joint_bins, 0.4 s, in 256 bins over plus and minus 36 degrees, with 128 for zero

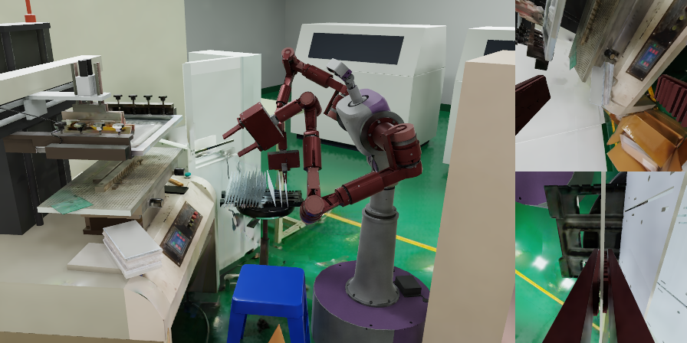R joints 54 49 -59 -115 99 48 -26, 271 -416 -40, -9 1 -100, 99 -10 -9, 2. L joints -10 81 -52 -114 -22 115 22, 571 260 369, 84 -9 -54, -53 -36 -77, 91. Camera 651 1776 822, -10 -93 -34, -99 11 0

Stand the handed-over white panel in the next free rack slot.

127 129 129 129 129 128 128 113 128 128 128 128 128 128 128 255
